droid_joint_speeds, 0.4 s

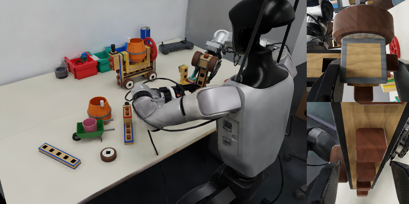R joints -65 -67 44 -10 49 10 77, 224 -42 183, -30 79 -53, 89 43 13, 47. L joints -57 40 -43 24 79 -75 44, 221 -18 126, -30 -95 -7, 15 2 -99, 42. Camera -325 574 625, 67 -49 -57, -59 -81 0

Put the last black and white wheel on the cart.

[-0.08, -0.05, 0.15, 0.00, 0.07, -0.07, -0.06, 0.44, 0.00, 0.00, 0.00, 0.00, 0.00, 0.00, 0.00, 1.00]
